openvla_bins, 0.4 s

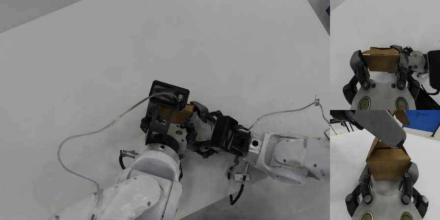R 41 34 882, -94 -29 17, 33 -91 24, 90. L 15 -1 813, 23 -57 79, 96 27 -8, 82. Camera 908, 0 -25 -97

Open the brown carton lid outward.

128 128 128 128 128 128 211 127 131 123 155 136 126 194
